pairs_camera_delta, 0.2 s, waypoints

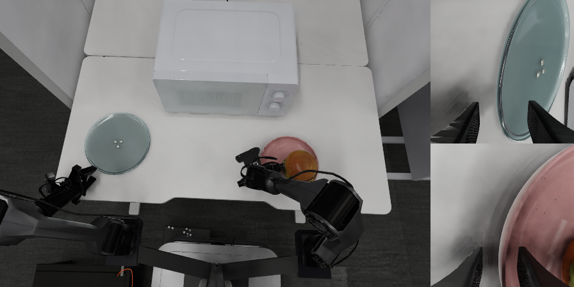R 169 109 991, 26 8 96, 89 -40 -21, 30. L -434 108 984, 37 -43 82, 29 -79 -54, 43. Camera 1000, -1 -31 -95

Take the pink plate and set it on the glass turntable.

R: position x=+0 y=-1 z=+0 rotation rx=+0.1 ry=-0.1 rz=+0.1 grip=-30 | L: position x=+15 y=-13 z=-10 rotation rx=+0.3 ry=+0.1 rz=-0.1 grip=-10
